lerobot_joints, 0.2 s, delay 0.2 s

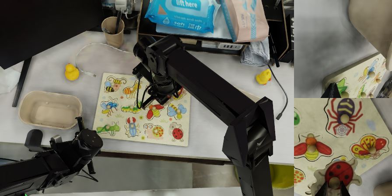R joints 38 123 110 -77 8 -6, 341 -65 84, 3 -13 -99, 70 -70 11, 11. L joints -47 75 19 3 -23 -136, 235 147 19, 63 -13 -76, 77 17 61, 0. Camera -3 -2 850, 40 -1 -91, 3 -100 2
{"right_j1.pos": 38.0, "right_j2.pos": 123.4, "right_j3.pos": 109.5, "right_j4.pos": -77.1, "right_j5.pos": 8.1, "right_j6.pos": -6.3, "right_grip.pos": 13, "left_j1.pos": -46.6, "left_j2.pos": 74.9, "left_j3.pos": 19.1, "left_j4.pos": 2.5, "left_j5.pos": -23.2, "left_j6.pos": -136.5, "left_grip.pos": 0}

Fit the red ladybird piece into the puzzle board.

{"right_j1.pos": 41.2, "right_j2.pos": 126.0, "right_j3.pos": 108.2, "right_j4.pos": -87.9, "right_j5.pos": 9.1, "right_j6.pos": -0.6, "right_grip.pos": 0, "left_j1.pos": -46.6, "left_j2.pos": 74.9, "left_j3.pos": 19.1, "left_j4.pos": 3.2, "left_j5.pos": -23.0, "left_j6.pos": -136.6, "left_grip.pos": 0}
